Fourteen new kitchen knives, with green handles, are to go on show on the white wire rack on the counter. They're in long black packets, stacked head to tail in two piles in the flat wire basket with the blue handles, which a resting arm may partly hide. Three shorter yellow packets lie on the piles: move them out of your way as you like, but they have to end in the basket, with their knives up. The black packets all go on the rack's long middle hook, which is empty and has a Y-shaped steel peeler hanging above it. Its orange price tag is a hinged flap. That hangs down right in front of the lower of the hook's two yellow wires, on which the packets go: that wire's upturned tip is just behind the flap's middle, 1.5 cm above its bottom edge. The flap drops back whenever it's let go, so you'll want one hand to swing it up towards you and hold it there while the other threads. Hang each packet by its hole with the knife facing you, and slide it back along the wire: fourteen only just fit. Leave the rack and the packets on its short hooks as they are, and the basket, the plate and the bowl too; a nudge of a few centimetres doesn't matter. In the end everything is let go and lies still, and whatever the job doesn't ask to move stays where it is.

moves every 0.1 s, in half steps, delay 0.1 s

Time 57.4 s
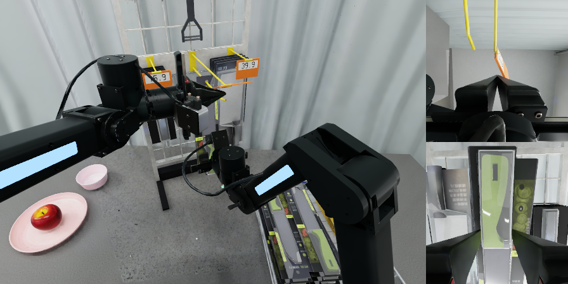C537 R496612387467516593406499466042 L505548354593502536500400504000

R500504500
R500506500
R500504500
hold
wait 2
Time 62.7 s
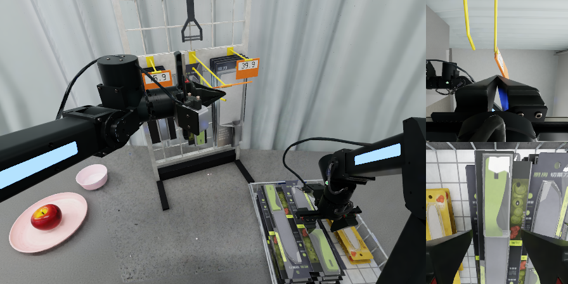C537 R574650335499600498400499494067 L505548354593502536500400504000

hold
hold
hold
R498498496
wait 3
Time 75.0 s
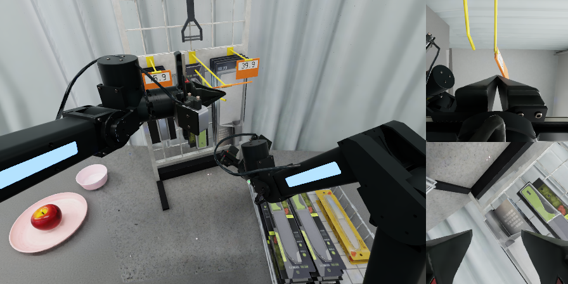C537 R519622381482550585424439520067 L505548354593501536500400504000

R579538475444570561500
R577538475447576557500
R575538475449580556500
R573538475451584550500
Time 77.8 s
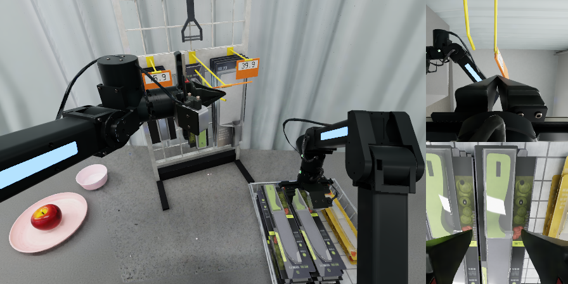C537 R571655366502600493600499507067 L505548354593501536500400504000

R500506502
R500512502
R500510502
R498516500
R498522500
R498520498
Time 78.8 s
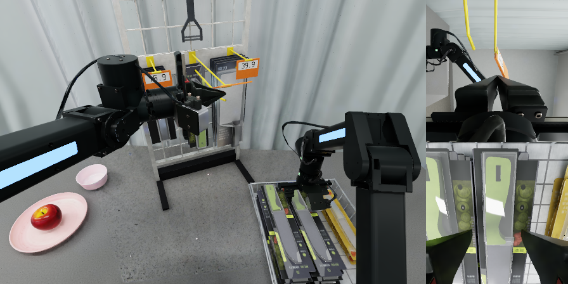C537 R570658367502600494600499507067 L505548354593501536500400504000

R498508498
R500508498
R500508498
R500508498
R500506498
R500504498
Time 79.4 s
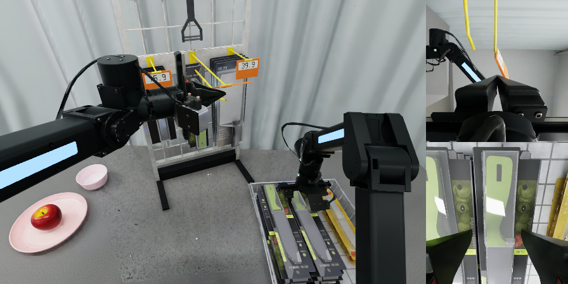C537 R570659367502600494600499507067 L505548354593501536500400504000

hold
hold
R500500500498500500460
R500500500500500500460
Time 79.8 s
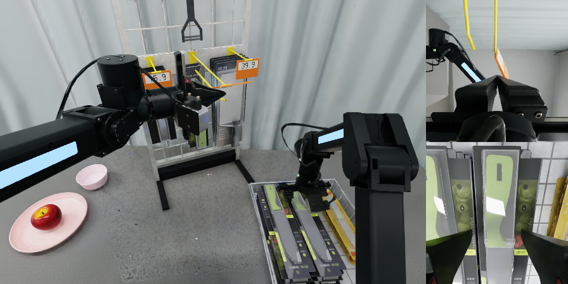C537 R570659366502600493600499507061 L505548354593501536500400504000

R500498500500500498460
R498498502500500500460
R498498502500500500460
R498498500500500500460
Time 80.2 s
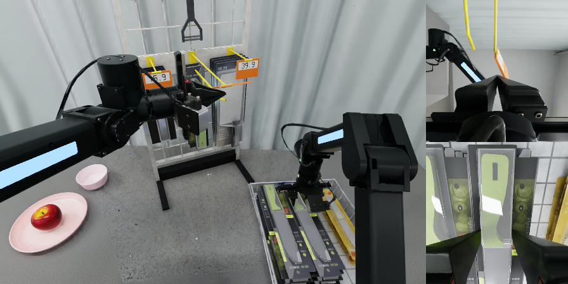C537 R571660366502600493600498507042 L505548354593501536500400504000

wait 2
R500472500
R500444500
R488420495510474497490
R475412490520446496490
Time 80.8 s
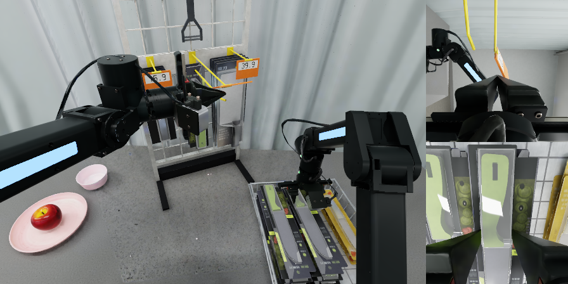C537 R570654366502600494600498509042 L505548354593501536500400504000

R465430483527424492490
R465452487531416489490
R467466489534414483490
R467466493536412481490
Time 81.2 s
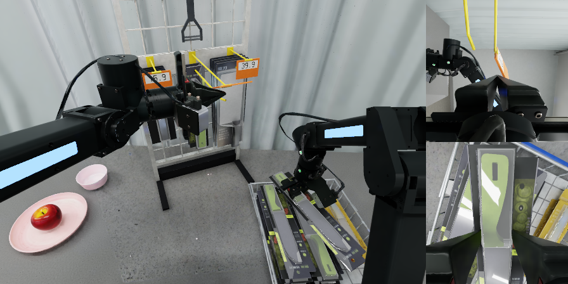C537 R563642362504599511586491550042 L505548354593501536500400504000

R466466495536414477490
R466466497536414475490
R466464497539416471490
R466462497541416470490
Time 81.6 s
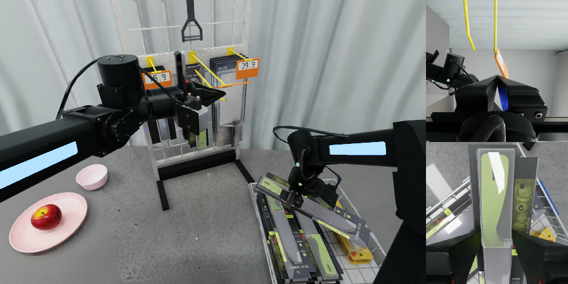C537 R556637358502595532548471583042 L505548354593501536500400504000

R464460497543418464490
R464460499544420462490
R464456499546424460490
R464454499548426458490
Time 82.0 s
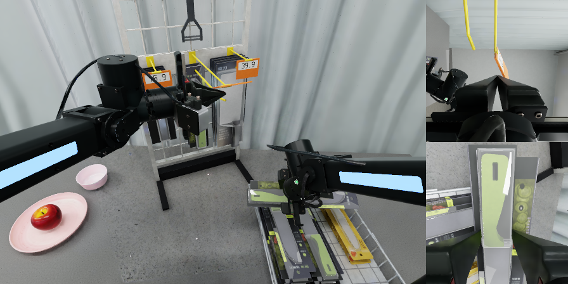C537 R548632354497585552495448585042 L505548354593501536500400504000

R462452499550428454490
R460452498553430453490
R460450498555432453490
R460446498559436451490
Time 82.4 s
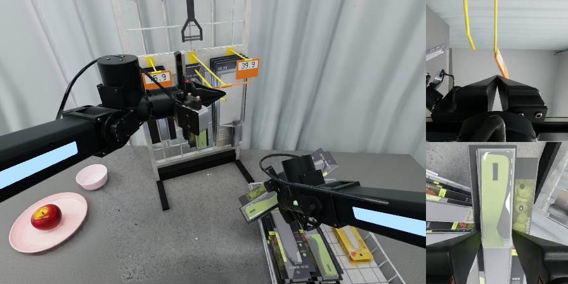C537 R540626350488572568446437556042 L505548354593501536500400504000

R458444498561440449490
R454440496563442448490
R452438496567448448490
R450438495569450448490
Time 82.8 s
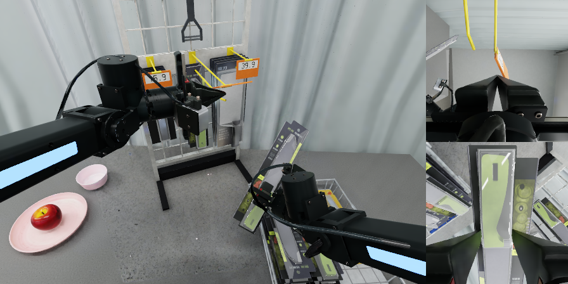C537 R531621346476554580414449509042 L505548354593501536500400504000

R440436502571456446490
R427434507573462444490
R424442517562474457490
R430452524551486469490
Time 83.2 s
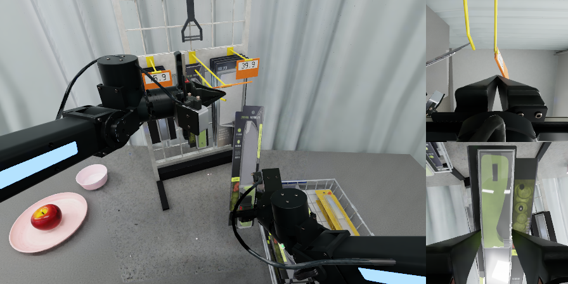C537 R519616345465535587406485468042 L505548354593501536500400504000

R458458522533496487490
R484458517522502500490
R499464512514504505490
R499470508512502505490
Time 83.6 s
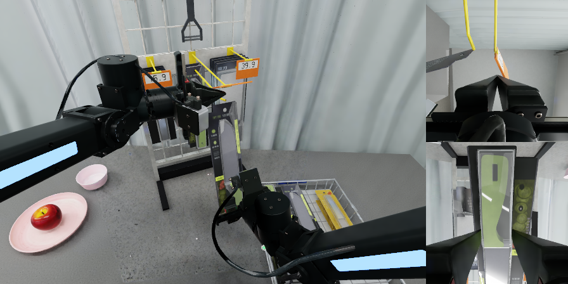C537 R512613347464527589407501463042 L505548354593501536500400504000

R497472506509502507490
R497472506509502507490
R499478506508500505490
R500486504506500503490
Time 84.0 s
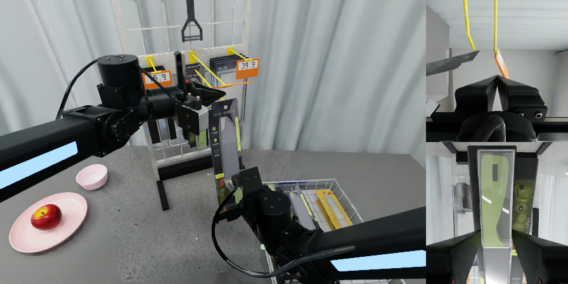C537 R512611348464524590407501463042 L505548354593501536500400504000

R500492502
hold
hold
hold
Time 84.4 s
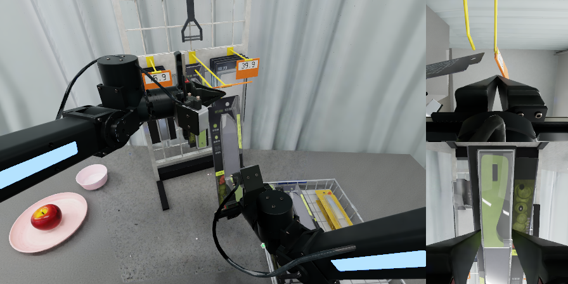C537 R512610348464522591407501463042 L505548354593501536500400504000

hold
R500498504
R501496508
R501498506
hold
R500504500
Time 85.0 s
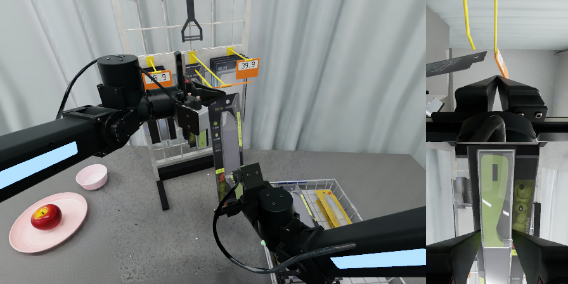C537 R512609349464521591407501463042 L505548354593501536500400504000

hold
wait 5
R499500508
R497500516
R494502520
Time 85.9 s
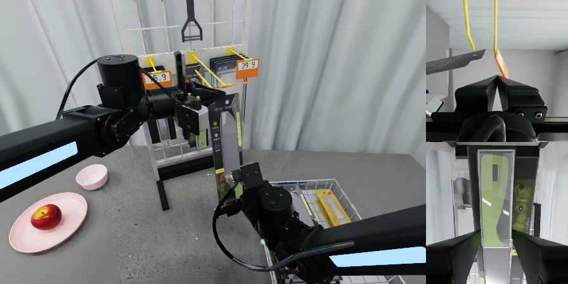C537 R512609350464522591407501463042 L505548354593501536500400504000

R492502519
R492500519
R492502519
R492502519
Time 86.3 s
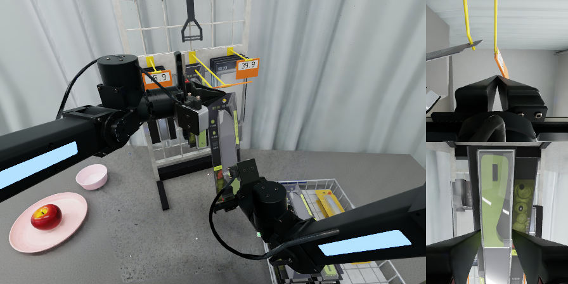C537 R510611354465523591407501463042 L505548354593501536500400504000

R492502519
R492500519
R492498519
R493496511
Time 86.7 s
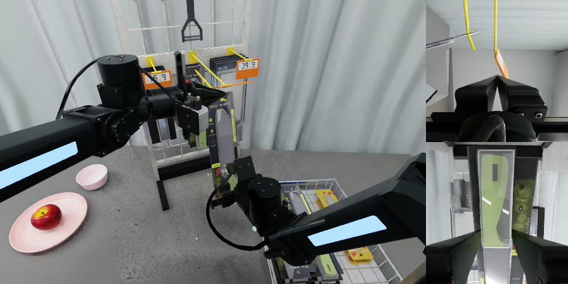C537 R509612358465523591407501463042 L505548354593501536500400504000

R496496504
hold
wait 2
R492496519
R486496539504500502490
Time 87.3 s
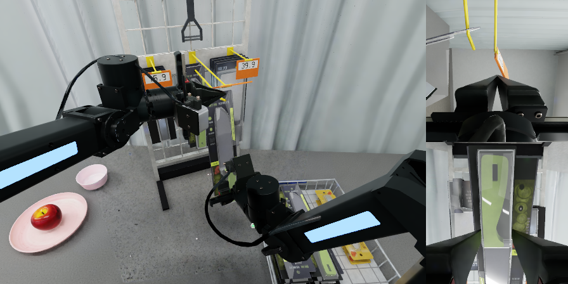C537 R508611359464522591407501463042 L505548354593501536500400504000

R473498576508500505490
R463500599510500505490
R458498611510500505490
R458498611510498503490
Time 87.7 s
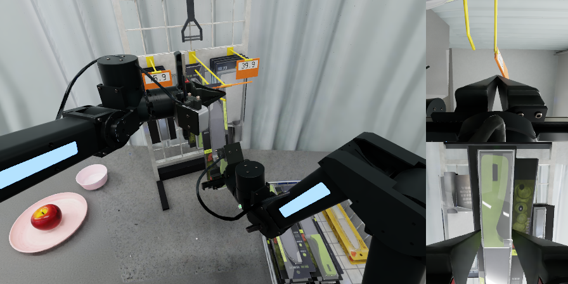C537 R502611375464518592407500464042 L505548354593501536500400504000

R460502611510498503490
R460504609508498503490
R458504611508500503490
R458504611508500503490
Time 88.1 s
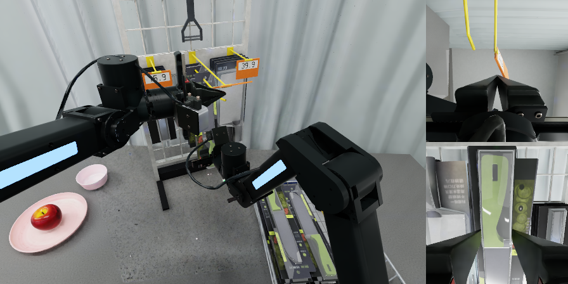C537 R494611397464511593407500463042 L505548354593501536500400504000

R466506589508500503490
R476508566
R487508535
R495508512
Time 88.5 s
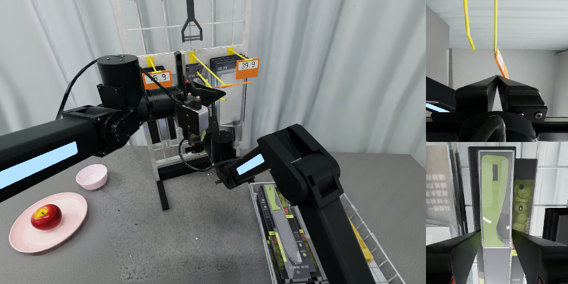C537 R488612412464506593407500464042 L505548354593501536500400504000

R500508502
R500508500
R500508500
R500510500
R500508500
R500506500
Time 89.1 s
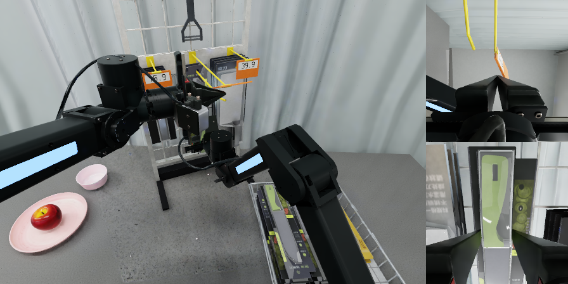C537 R488612413464506593407500463042 L505548354593501536500400504000

hold
hold
R502502500500500500527
R502500500500500500527
R500500500500500500523
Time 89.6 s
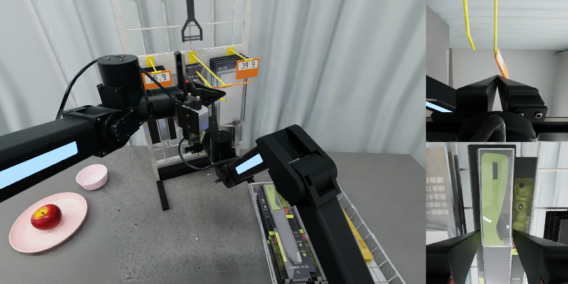C537 R488612413464506593407500463053 L505548354593501536500400504000

R500504500500500498506
R500504500
R500504500
R500504500
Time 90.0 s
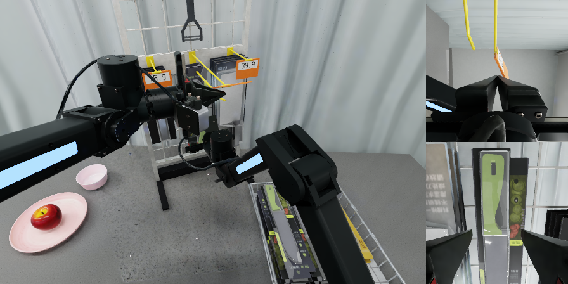C537 R488612413464506593407501463067 L505548354593501536500400504000

R508504477
R516502455
R532494415
R544482388502500500500
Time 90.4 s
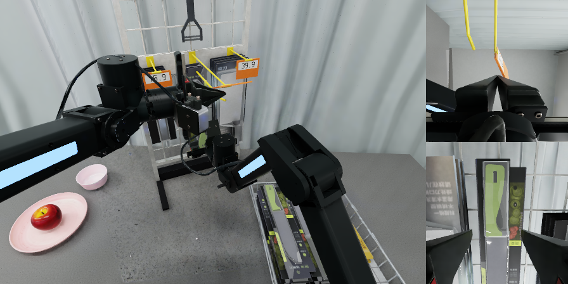C537 R491614407463508593407501463067 L505548354593501536500400504000

R558492391501500468500
R567506404500500436500
R568522434496494411500
R564536456491490399500
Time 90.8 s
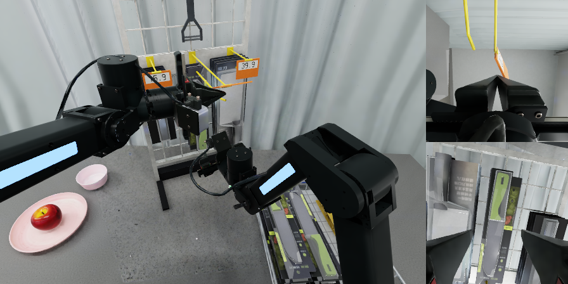C537 R500613388464517592411523461067 L505548354593501536500400504000

R561544469486482394500
R559548473483476396500
R559546475481468400500
R555540475479462402500
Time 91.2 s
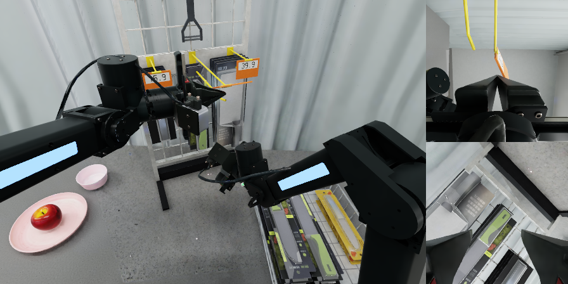C537 R512620382474545585447567448067 L505548354593501536500400504000

R553538475474454407500
R555540473472448411500
R557540471467440417500
R555538469465436420500
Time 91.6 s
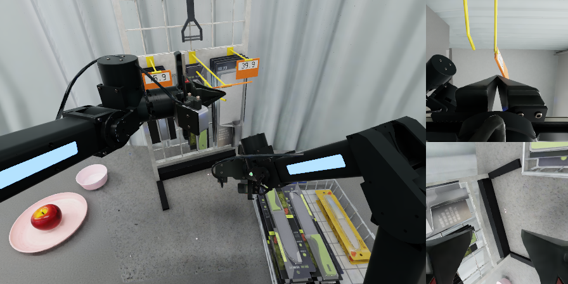C537 R522627379485570569506571430067 L505548354593501536500400504000

R555540469462430428500
R557546465458424434500
R557544465455418444500
R556544463450416449500
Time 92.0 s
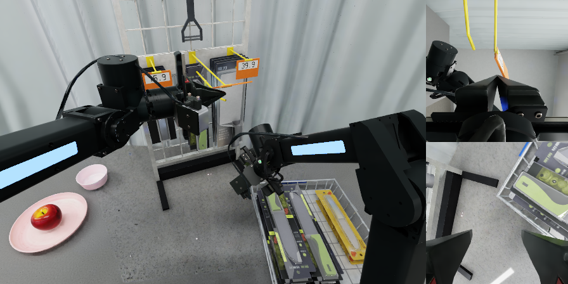C537 R533634375495589546562539432067 L505548354593501536500400504000

R556542461450412459500
R556542457447410467500
R558546457446406479500
R558554455443404485500
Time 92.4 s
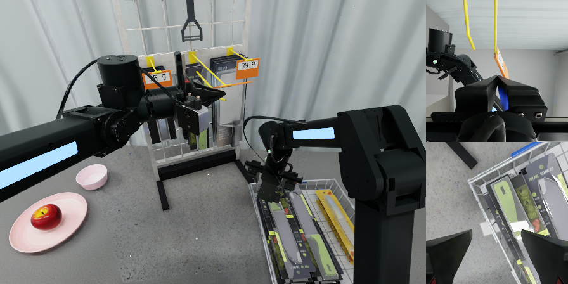C537 R543642371501599517595505468067 L505548354593501536500400504000

R540568461458432494500
R519576470474460498500
R504548482488484501500
R499520486492494501500
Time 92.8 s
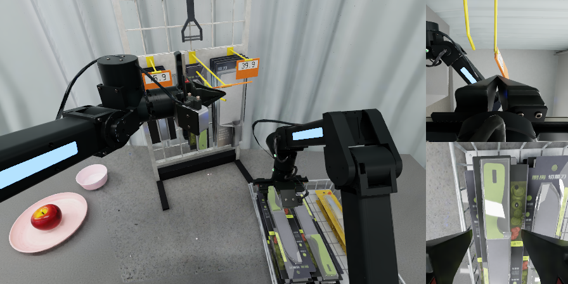C537 R550654367503600496600497504067 L505548354593501536500400504000

R499500488
R499500488
R501500488
R501500486
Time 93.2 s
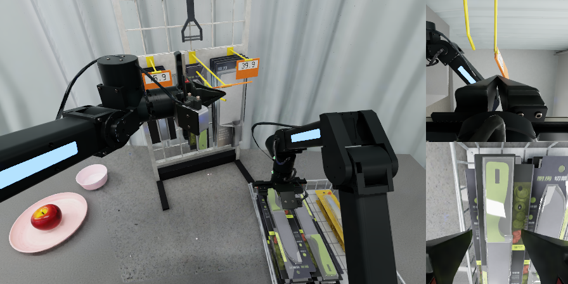C537 R550655366502600495600498506067 L505548354593501536500400504000

R501500490
R501500494
hold
hold
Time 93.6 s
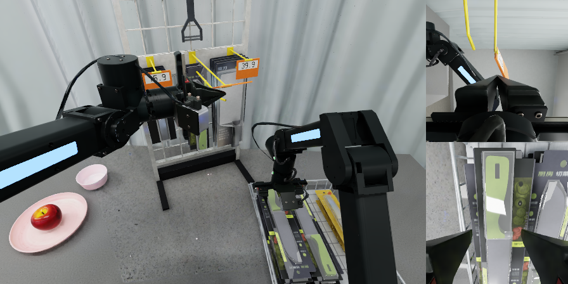C537 R550655365502600493600498506067 L505548354593501536500400504000

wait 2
R500506500
R500512500
R500510502
R500512502
R500514502
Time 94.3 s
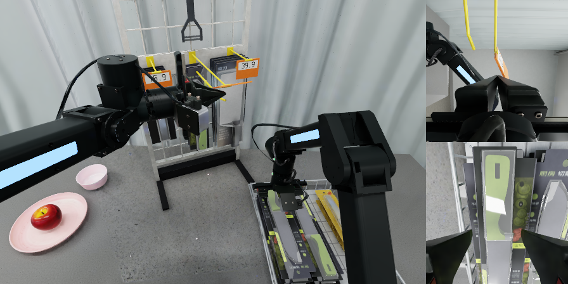C537 R550656365502600493600498506067 L505548354593501536500400504000

R500512502
R500512500
R500514500
R500512500
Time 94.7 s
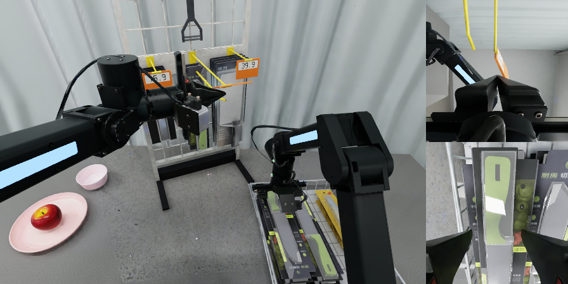C537 R550658365502600493600498506067 L505548354593501536500400504000

R500506500
hold
hold
hold
hold
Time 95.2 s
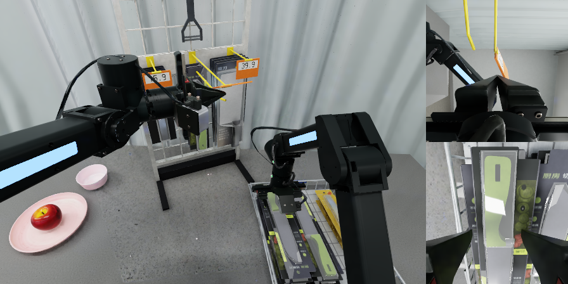C537 R550659366502600493600498506067 L505548354593501536500400504000

hold
R500502500500500500460
R500502500500500500460
R500500500500500500460
